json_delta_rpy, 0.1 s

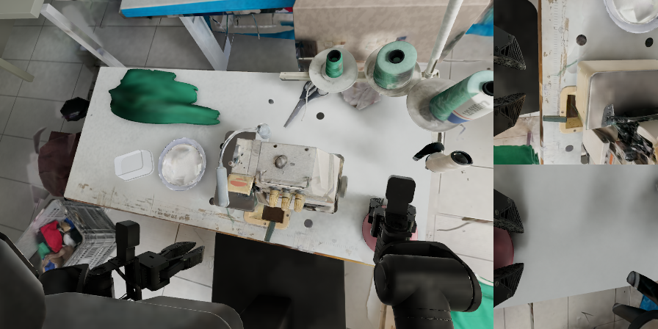R 220 -381 31, 42 -20 -89, -20 -97 13, 41. L 82 113 143, 32 -38 -87, -17 -92 34, 31. Camera 154 -211 858, 20 26 -94, 5 -96 -26

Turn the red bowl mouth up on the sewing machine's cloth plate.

{"right": {"position": {"x": -6.1, "y": 0.1, "z": 0.4}, "rotation": {"roll": 0.5, "pitch": 0.0, "yaw": -0.3}, "grip": 0.42}, "left": {"grip": 0.34}}
